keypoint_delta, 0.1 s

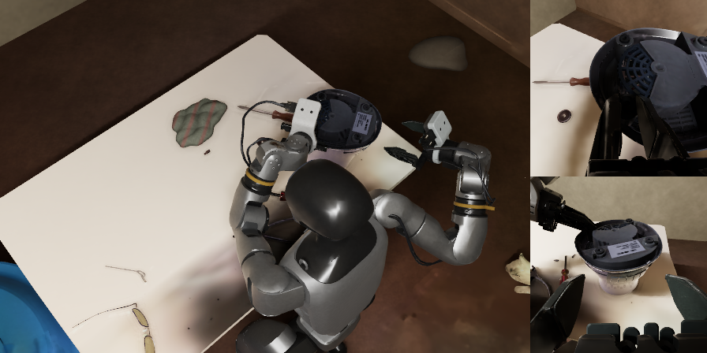R 293 1030 734, -80 29 53, 56 4 82, 82. L 103 1046 777, 26 52 81, 96 -2 -30, 16. Camera 1210, 0 85 52, 100 0 0

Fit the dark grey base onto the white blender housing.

R500500500 L500500500485500505515500496
